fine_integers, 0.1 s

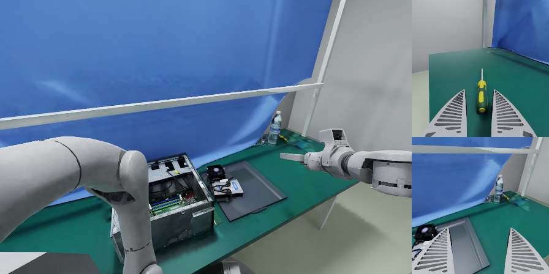R 316 -349 288, 88 2 -47, 1 -100 -2, 119. L -64 519 39, 8 93 -36, 100 -8 1, 57. Base. Camera -242 24 655, 89 -1 -45, -1 -100 0
31629,-34865,28769,-26766,43,-16039,11862,-6380,51897,3940,-15435,-14298,-10671,5681,0,0,0

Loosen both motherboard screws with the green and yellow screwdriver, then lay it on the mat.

31622,-34865,28778,-26771,32,-16030,11870,-6635,49870,6429,-15431,-14307,-10640,5844,-10,12,-5
